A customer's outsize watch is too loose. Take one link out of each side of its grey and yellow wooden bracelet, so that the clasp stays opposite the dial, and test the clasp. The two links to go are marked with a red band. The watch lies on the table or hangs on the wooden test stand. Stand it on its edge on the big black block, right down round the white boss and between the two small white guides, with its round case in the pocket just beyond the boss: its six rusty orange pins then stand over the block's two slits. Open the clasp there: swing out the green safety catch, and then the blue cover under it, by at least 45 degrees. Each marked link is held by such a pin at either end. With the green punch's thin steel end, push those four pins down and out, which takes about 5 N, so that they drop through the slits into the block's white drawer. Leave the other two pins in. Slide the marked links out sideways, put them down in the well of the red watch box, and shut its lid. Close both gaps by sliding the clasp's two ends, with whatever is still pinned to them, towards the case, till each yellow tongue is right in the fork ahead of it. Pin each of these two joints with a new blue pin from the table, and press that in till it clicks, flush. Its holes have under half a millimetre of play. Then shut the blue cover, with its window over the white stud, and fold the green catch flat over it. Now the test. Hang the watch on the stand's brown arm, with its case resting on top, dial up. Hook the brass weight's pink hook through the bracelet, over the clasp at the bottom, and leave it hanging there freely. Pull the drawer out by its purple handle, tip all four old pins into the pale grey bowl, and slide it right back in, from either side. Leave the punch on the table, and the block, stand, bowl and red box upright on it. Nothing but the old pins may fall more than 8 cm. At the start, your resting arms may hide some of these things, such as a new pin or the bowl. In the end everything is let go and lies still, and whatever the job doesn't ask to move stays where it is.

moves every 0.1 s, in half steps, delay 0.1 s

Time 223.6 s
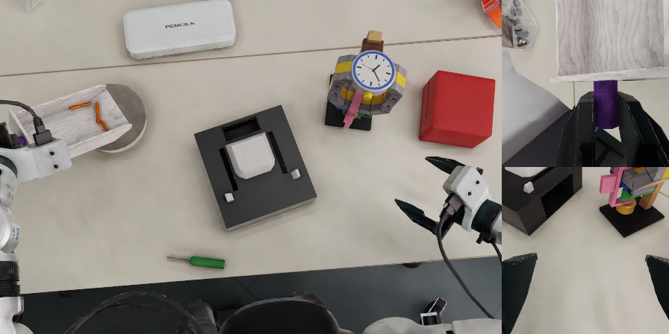C576 R562708293430546555563501578082e585655239 L410695309479578559508561421016e428662235

L508470531479516537490
L516474532479518537490
L518470533480518540490
L520472529482518540490
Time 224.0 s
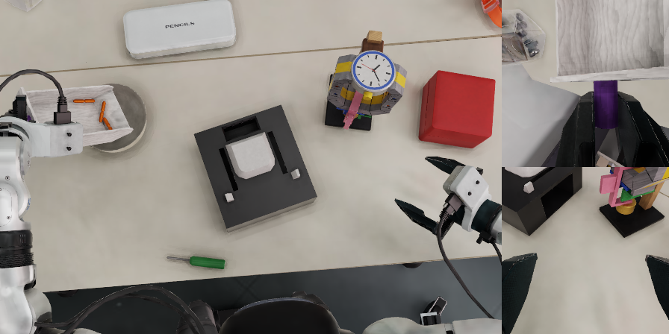C576 R562708293430546555563501578082e585655239 L413690315469580552485550415016e432661244

L524472530484518540490
L530474528486518541490
L536472529488520541490
L539474528488520541490
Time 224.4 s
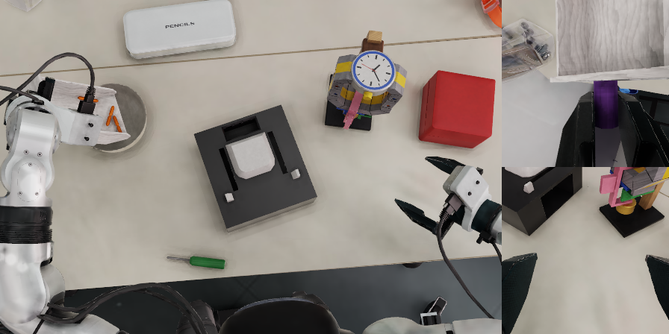C576 R562708293430546555563501578082e585655239 L419686320458576550465537414016e436660251

L543474528490520541490
L545476524492520541490
L545478522494520544490
L550478519496522544490
